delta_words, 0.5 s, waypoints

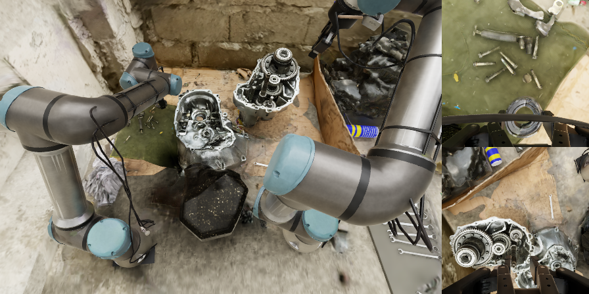R 283 515 619, -23 97 11, -44 0 -90, 31. L -310 927 757, 0 100 0, -42 0 91, 57. Camera 986, -1 88 48, 100 2 0

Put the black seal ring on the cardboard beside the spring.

R right 0 tipaway 0 close 1 L right 30 up 64 away 76 ccw 2 close 40
